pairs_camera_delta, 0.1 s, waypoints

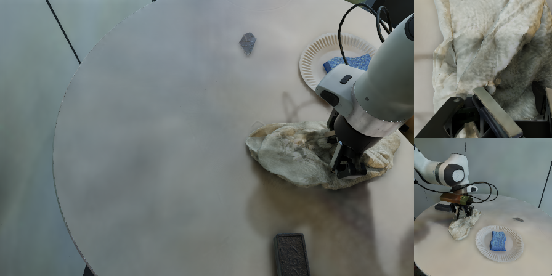R 252 40 641, 0 46 89, 1 89 -46, 54. Camera 616, 0 -45 -89

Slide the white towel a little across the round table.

position x=-4 y=-3 z=-2 rotation rx=+0.2 ry=-0.2 rz=-0.4 grip=+1
